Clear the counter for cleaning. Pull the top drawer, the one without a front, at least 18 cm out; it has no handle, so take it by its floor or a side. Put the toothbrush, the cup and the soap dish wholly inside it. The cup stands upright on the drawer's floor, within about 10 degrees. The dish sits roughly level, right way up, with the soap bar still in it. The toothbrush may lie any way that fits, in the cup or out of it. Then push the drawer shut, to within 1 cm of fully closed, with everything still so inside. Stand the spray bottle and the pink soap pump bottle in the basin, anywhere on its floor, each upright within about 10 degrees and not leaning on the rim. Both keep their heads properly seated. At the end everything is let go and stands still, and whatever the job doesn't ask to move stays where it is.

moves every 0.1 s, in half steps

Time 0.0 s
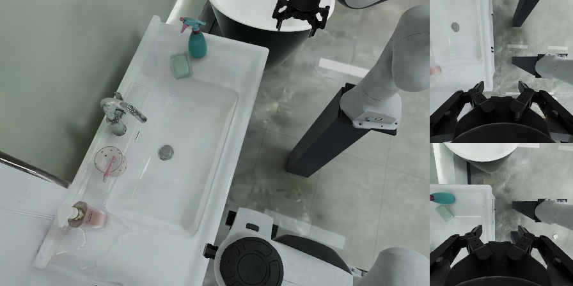C569 R559668403502600501595498470085e669581369 L511670246502600498595497469085e620581211

R483502511500490500471 L481498506499502501479
R464504520500478500471 L463496513499504501479
R430510540497462500474 L424492524496508501483
R410512550497450500484 L401490531494510500493
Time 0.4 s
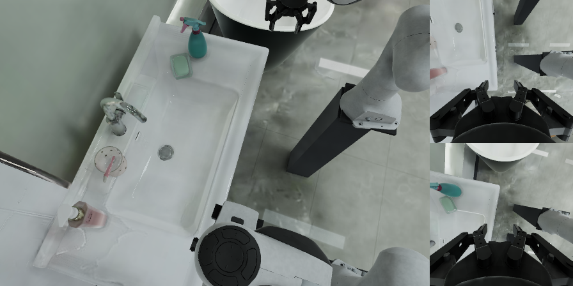C569 R549670409502600501600498492059e659578374 L501669249501600497594498465064e611578214

R393514561499442501494 L379488540494512503500
R388514562499438501500 L375488541493514504500
R387514563497436500500 L371490540493514504500
R387516563497436500500 L372490541491514502500
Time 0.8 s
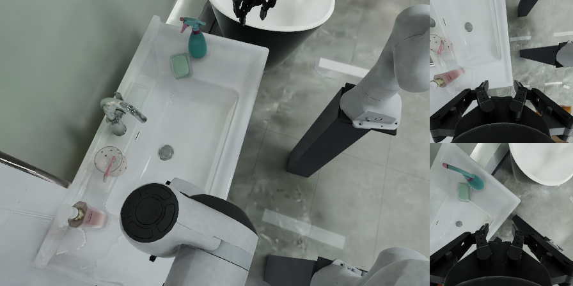C569 R526673422501600500592499539056e633574383 L474667258497600492590499456064e586574222

R387518560497438500500 L371494540493514504500
R390520558497436500500 L374494540493514504500
R391522559499436501500 L372496539494514503500
R391522559499436501500 L371498540493514504500
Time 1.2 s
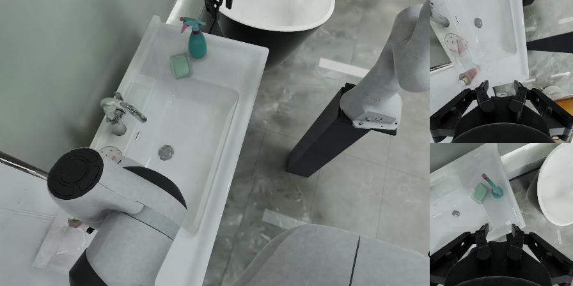C569 R503678434500600500562500578056e608580388 L447666266493599488584500446064e562579230

R394528556500436500500 L371504540493514504500
R397534554500438500500 L374508540493514504500
R415542543500448503500 L375516536493514504500
R433544534498458504500 L378524533493514504500
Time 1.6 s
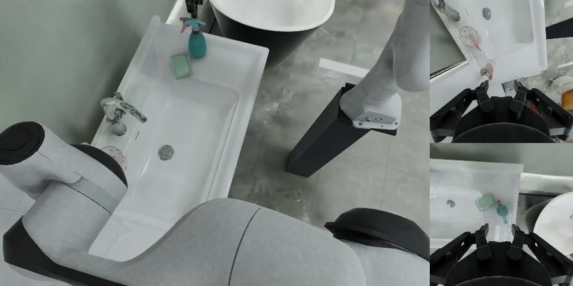C569 R483686444498600501524500597056e589590394 L421669274487598484578500437064e540592238

R464538520500476503500 L403532524494510503500
R478536509500490503500 L423534517496508501500
R493520501 L454532507497506503500
R497506500 L472530502
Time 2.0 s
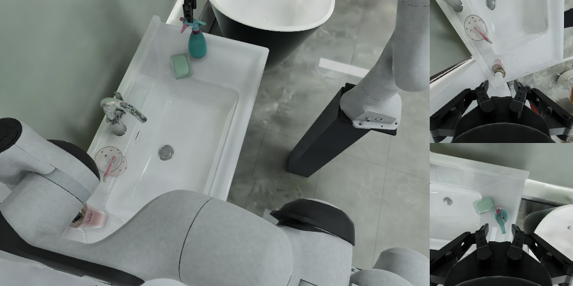C569 R479692446497600501516500599056e585594396 L407677277485597483575500433064e528605243

L492518500
L496506498
hold
hold
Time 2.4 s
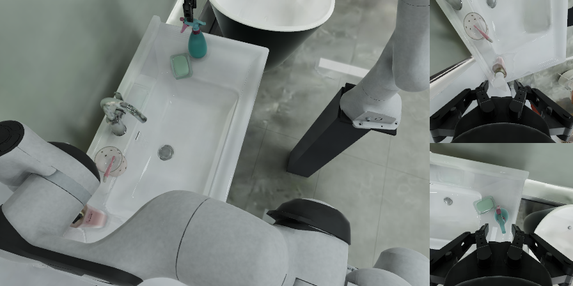C569 R479692446497600501516500599056e585594396 L406678277484597483575500433064e527606243

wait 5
R506526503500496500500 L497498503500488500500
R513554505500494503500 L494496505500476500500
R511580506 L488498511499464499500
R506582503501498504500 L485502511500458500500
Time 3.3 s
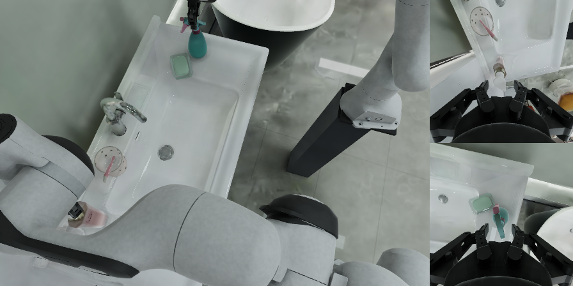C569 R482704447496600500513500599056e583596398 L405678277488597479587500450064e524610245

R497558500 L484530501500472500500
R497540500 L486556491500488500500
R499514501500500500460 L489576483
R500504500500500500460 L489576485
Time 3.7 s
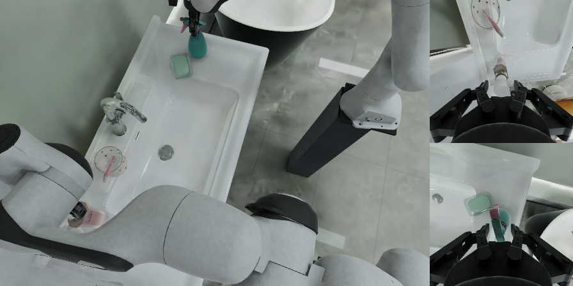C569 R481711447495600500513500599048e581599399 L403690275491597477591499458064e521617247

R499498499500500500460 L493554490
R500500500500500500460 L495536494
R500500500500500500467 L496516498501500501460
R500500500500500500472 L499506499501500501460
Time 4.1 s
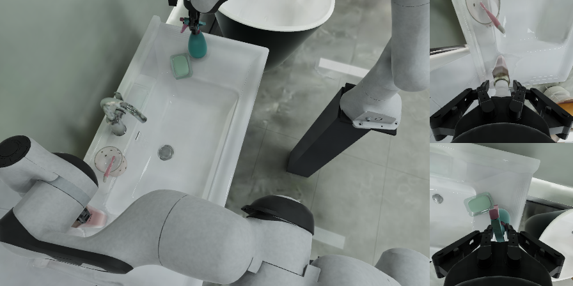C569 R481711447495600500513500599028e581598399 L402697274490597478591500458055e520618246

R510482502500500500472 L499502499500500500460
R518464502500502500472 L500498500500500500460
R523448484499506499490 L499498501500500500460
R523448466499508499490 L499500501500500500463
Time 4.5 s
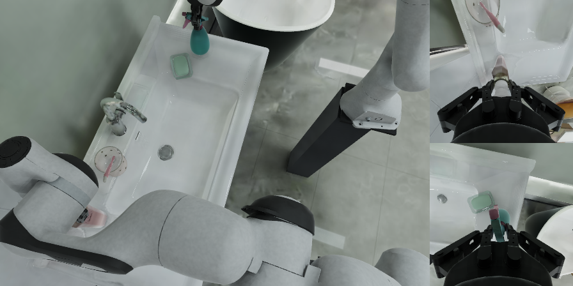C569 R484704445495600499516501599028e585594397 L402697274490597478591499458037e520618246

R513460423496510498490 L508482506501498499463
R507468396496514498490 L516464512501496499463
R500482373493512498490 L555452533503488494490
R493494371493510498490 L589456549503480492490
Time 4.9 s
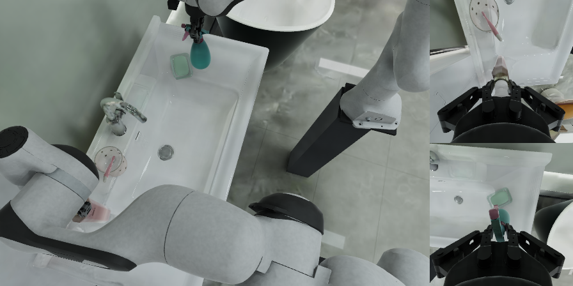C569 R485698422496600495524506597028e591588390 L409690278494597478593498464037e524613247

R491514372492510500490 L619482562505476490490
R487524376494508500490 L623496560505472493490
R489544382499510501490 L628524548503470494490
R490558389503512500490 L626536542500470500490
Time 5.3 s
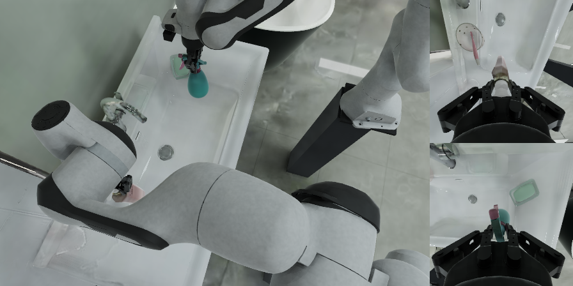C569 R482705395496600492531509595028e589589384 L435691291504598480599493485037e535600248

R494586408510514502490 L618566528498470504490
R496600422514516501490 L610582516497470508490
R501614448513514502490 L585606501495476510490
R500618467511512500490 L567614496493482510490
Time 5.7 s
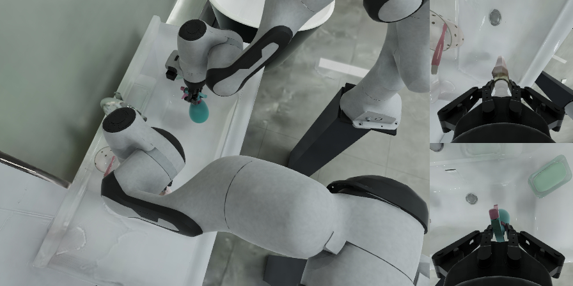C569 R483727379496600499540502592028e580596378 L457711294504597477600497505037e543594250

R498600491507506502490 L536604497495488507490
R496580496 L514588501498494504490
R494548500 L497558500
R496534501 L500542497
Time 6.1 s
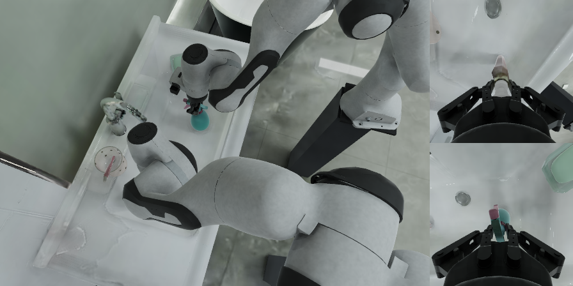C569 R483743378496600502541500591028e573604376 L461728293502597476600500509037e540598253

R496522498 L500524500
R497518500 L499516501
R497508500 L499508501
hold
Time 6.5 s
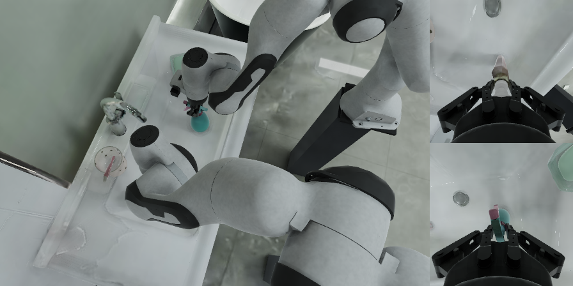C569 R482746378496600502541500591028e571606376 L461732293502597476600500509037e538600254

hold
hold
hold
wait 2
R500498500500502500528 L501498499500500500527
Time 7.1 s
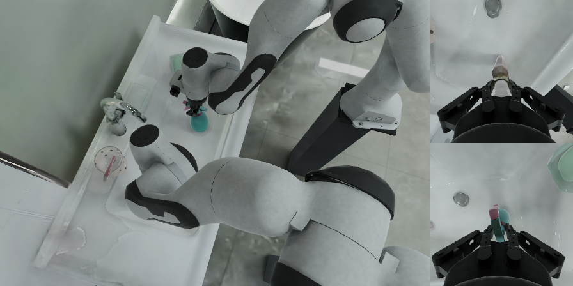C569 R482746378496600502542500591028e571606376 L460732294502597476600500509037e538600254

R500498500500502500528 L500496500500500500527
R500498500500500500528 L500496500500500500527
R500498500501500499520 L501500499499500499518
R503478500501500499511 L501482504499500499509
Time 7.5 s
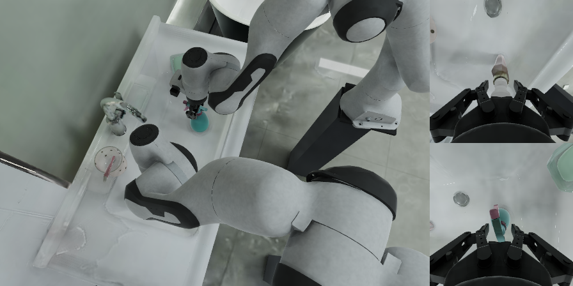C569 R482745378496600502542500591055e572605376 L461731293502597476600500509064e539599254

R501458499 L498456513
R514428495501500501500 L492416524
R524416491504498502500 L490398528
R553424478511496506460 L465402535501500501474
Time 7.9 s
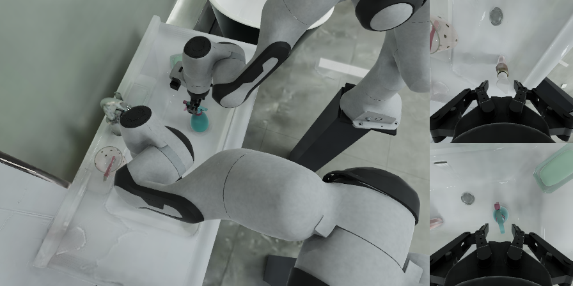C569 R485730377494600504541499591055e580596375 L458713298501597476600501509062e542596253

R572438469515496508460 L443414541500500503474
R605462455521494514460 L410432544500500506478
R618470451523492517460 L390442546498502507488
R621488454523492517467 L377462537498502510500
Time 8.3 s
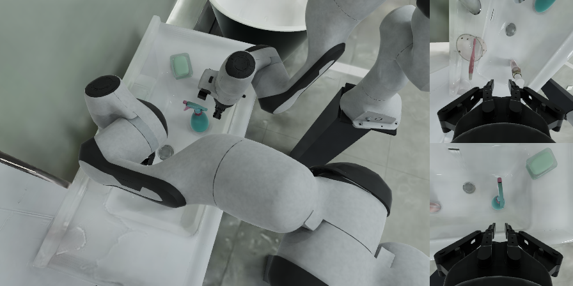C569 R506722367485597518536489593019e598584370 L438698307495597476599507508038e537603257

R609500462521492514476 L379478527498502510500
R599520477518492511486 L395500515501502510500
R600532479514494509500 L413512506500502508500
R598562489510494505500 L449526498
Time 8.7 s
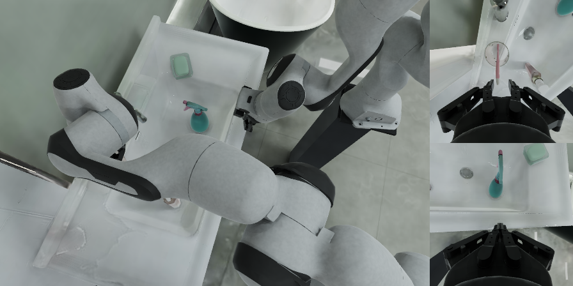C569 R529727361477593528531479593001e605580368 L418699310488596475599514507038e527620261

R589580499508492503500 L470532497500500503500
R570598514503494500500 L489520497
R554600518500496500499 L494504497
R530590521 L501496499
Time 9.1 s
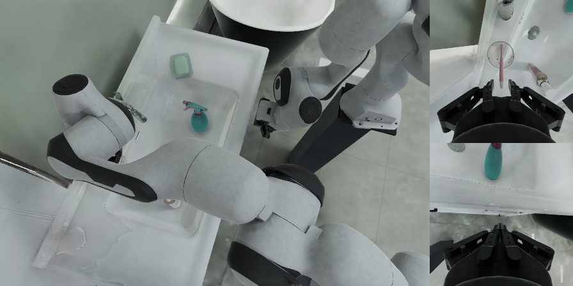C569 R544747364477593530527476593001e595588359 L416702309487596475599515507038e525624262

R520580519499498501499
R513580518496498504499
R516586523497498506499
R510610532495500513499
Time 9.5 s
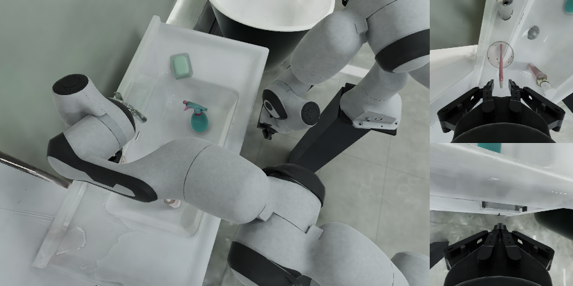C569 R548765370474592529527478594001e579602355 L416702309487596475599515507038e525624262

R507626534495502518499
R494636535496504531499
R484636536498508540499
R472628529501508548499
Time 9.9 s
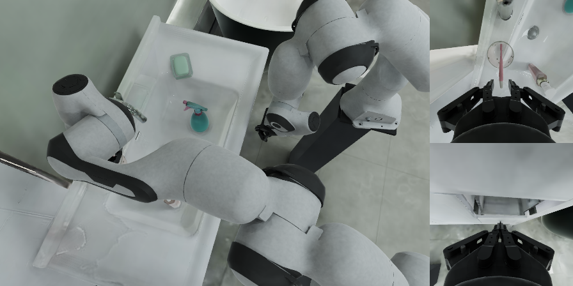C569 R546792378453583530535487593001e562627361 L416702309487596475599515507038e525623262

R466624531505508553499
R458602531507508546499
R461586525506508536499
R458552519503506521499
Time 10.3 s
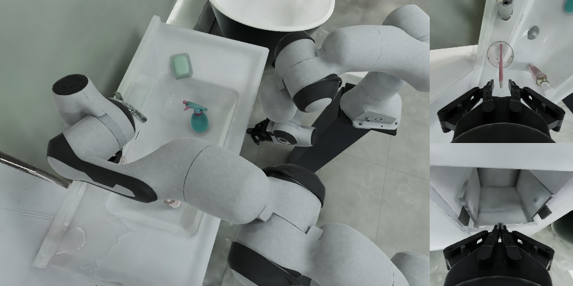C569 R538812384432564536543495590001e557654360 L416702309487596475599515507038e525623262

R467534514502502511499
R487514509
R495504507
R504502502
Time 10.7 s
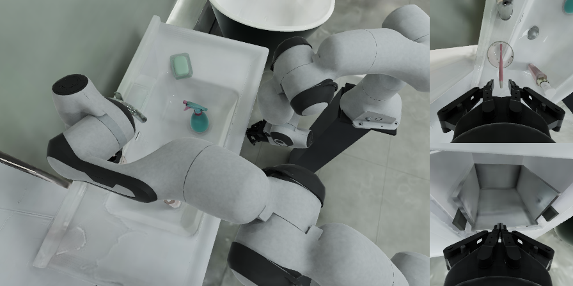C569 R535815385430561537544496590001e557660360 L416702309487596475599515507038e525623262

hold
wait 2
R486512508 L497520494
R471522516 L495538488
R452536525 L491556484
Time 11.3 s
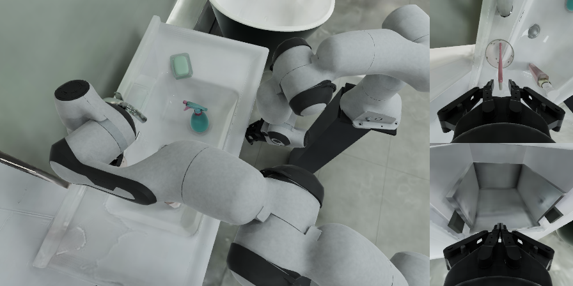C569 R531818387430561536544497590001e557662361 L416708307488596475599515507038e525624261

R448540529 L489556485
R454536524 L492540491
R462532518 L492526494
R480530508 L494512497499502501462
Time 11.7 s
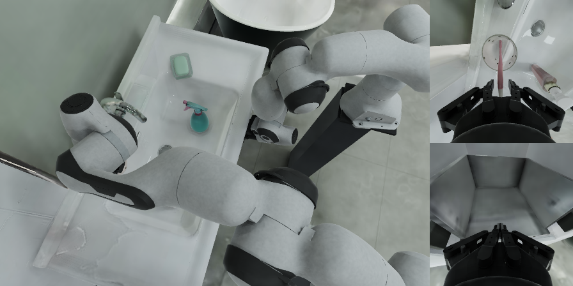C569 R522825392430561537544497590001e557668365 L415715305488596476599515507036e523626261

R491530502e507532490 L496506498499502501462
R501524501e508524485 L497502500500500500466
R499514501 L497502500500500500476
R497508500 L499502501500500500486
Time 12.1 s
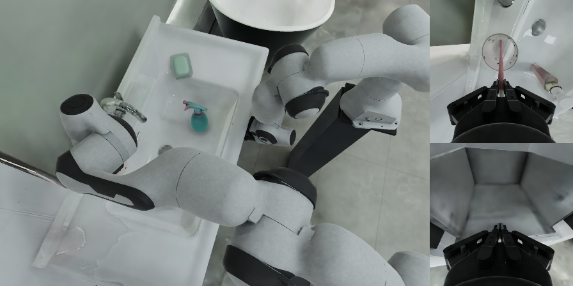C569 R522829392430561536543496590001e558673364 L414716305487596475599515506011e523627261

R499508501 L499502501500500500489
R500508503 L500484497500500500489
R499508501 L500468492500500500489
R499510501 L504440483
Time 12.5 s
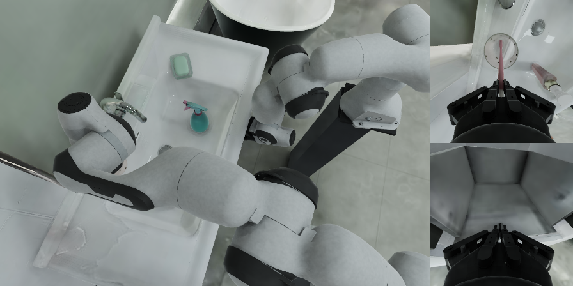C569 R522829392430561536544496590001e558674364 L414711305487596476599515506011e524625260

R499512501 L507426478
R507514499500500497499 L508422476
R516514496499500493499 L508426479
R540514488496502487499 L508436482
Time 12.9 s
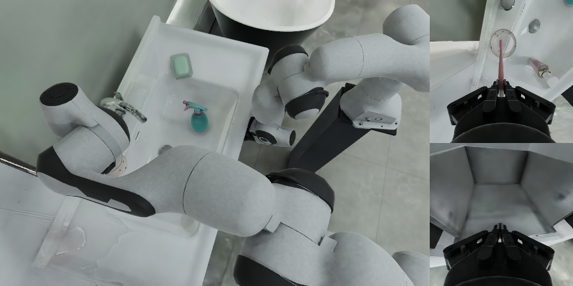C569 R523829392431562536544496590001e558673364 L415695300487596475599515506011e527616258

R564514481494502479499e498488491 L506442483
R590514474491502473499 L503468489
R596516471490502471499 L502492496
R599516472490502471499 L500506500
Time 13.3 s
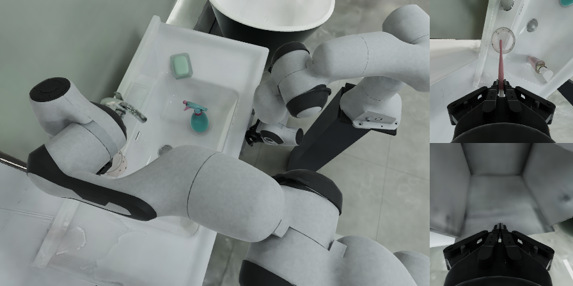C569 R538830387442574534544494590001e557668363 L416690299487596475599515506011e528613256

R599516472490502471499
R599516472487502471499
R597516473487502471499
R595516473490502471499
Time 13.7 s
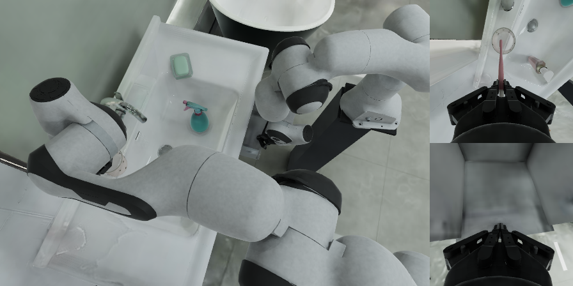C569 R556830381458586528544492590001e556664364 L415689299487596476599515506011e528613256

R595516473491502473499
R589516475493502474499e496510525
R580514478491502476499e496514531
R557514485492502483499
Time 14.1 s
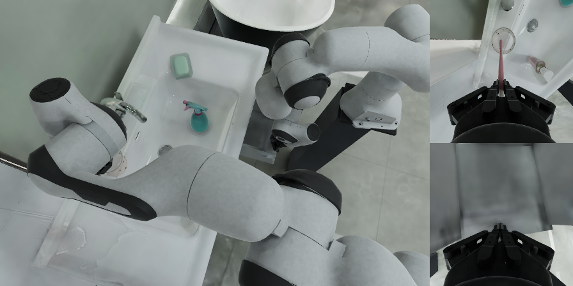C569 R573830376474594523544490589001e556663367 L415690299487596475599515506011e528613256

R540514490495500488499
R523494495
R514476498
R500444503
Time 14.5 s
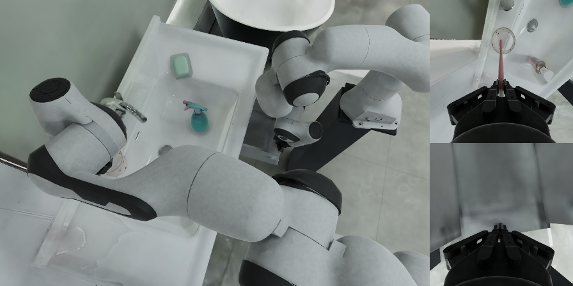C569 R577827376478595521543490590001e555661369 L416689299487596475599515506011e528613256

R486422502e496420517
R489428502e498428521
R494446505
R498478504
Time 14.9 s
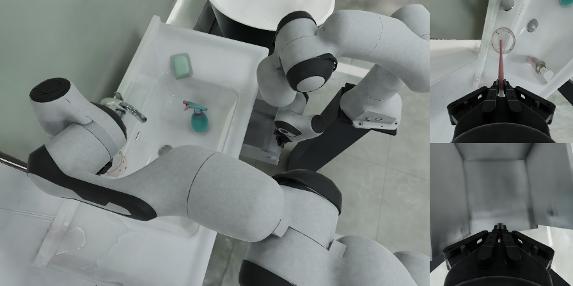C569 R575815376478595522543490590001e555648371 L416689299487596475599515506011e528613256

R500492500
hold
hold
hold
hold
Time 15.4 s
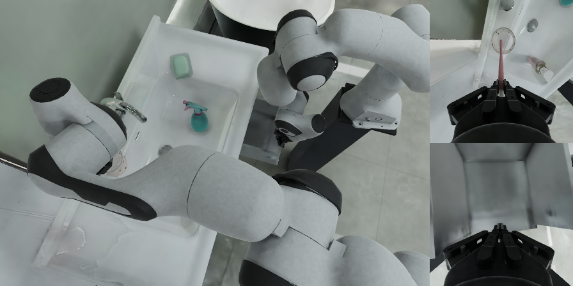C569 R575814376478595521543490590001e555647371 L416689299487596475599515506011e528613256

R494480500504504499540
R492460500506508497540
R482416498510514496540
R479386501514520495540
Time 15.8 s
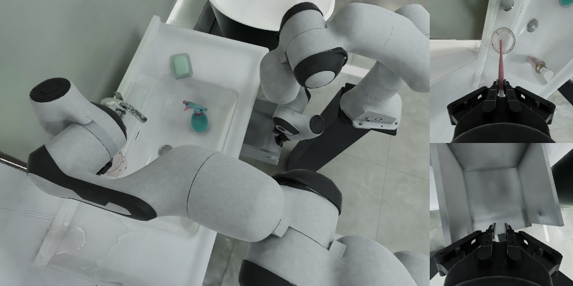C569 R572803376482594528551484585027e558636368 L416689299487596475599515506011e528613256

R476362500516522496540
R476356500514520498540e564356484
R476356506514520498540e579358503
R474358510513520499534
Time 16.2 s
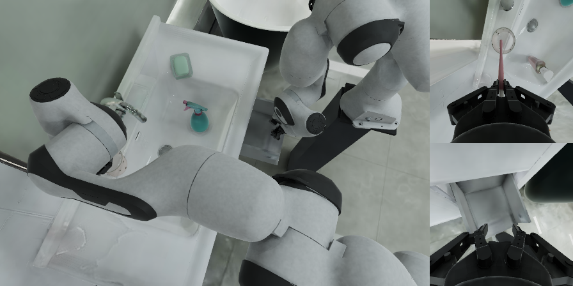C569 R566774376487591540563476574064e573607365 L416689299487596475599515506011e528613256

R466360510510518502525
R466362510508516503516
R452366519504518504506 L508500503
R441372527503518506500 L515498505
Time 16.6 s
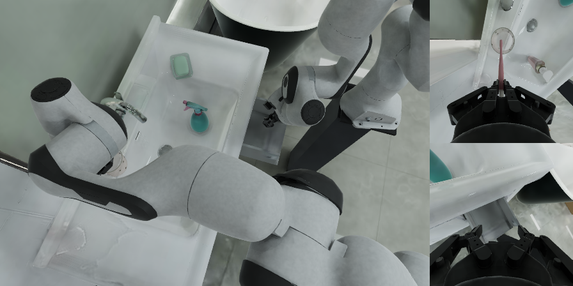C569 R555745379489588546574476563085e596585371 L417689299488596475599514506011e529611256

R423390538498518504500 L535496511503500503490
R416404542496518504500 L549494518504500504490
R397428551490518504500 L585492528504500507490
R387442558489518502500 L609490536505500509490
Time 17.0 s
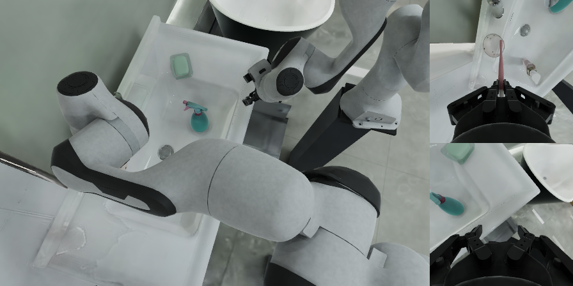C569 R535725389491590543583483553085e609578377 L430688304485596478598517507011e538601254

R381464560484518501500 L630492541507502507490
R377476559483520499500 L631492539507502507490
R374488561483520499500 L629498539507504510490
R371494564483518499500 L631500542507506510490
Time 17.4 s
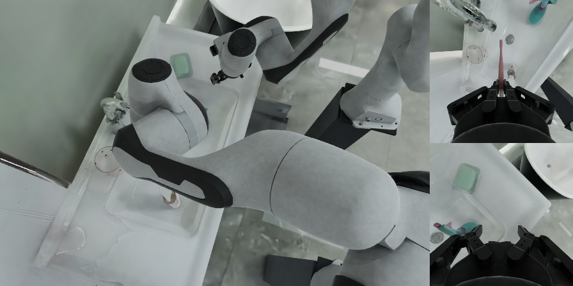C569 R509720402496594533590490541085e598583381 L458686314479596484597522505011e556586249

R376502563480518499500 L631506539507506507490
R376508563479518501500 L629506539507506507490
R374514564479516501500 L627512541507508507490
R374520564479516501500 L631516542505510509490
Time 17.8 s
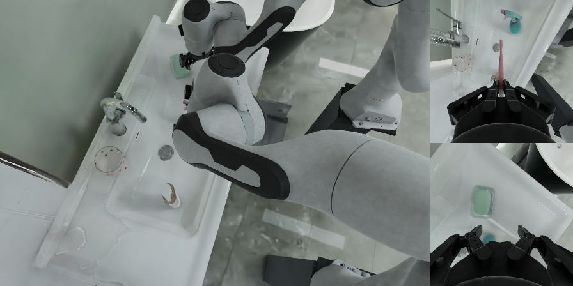C569 R483722416498598519595496530085e581596388 L486688323474596490596526500011e569579243

R393526555482514501500 L627524541505512509490
R410528547484512501500 L624530541507514507490
R444530527490506501500 L621542540505514506490
R464528517494502500500 L617546542505516506490
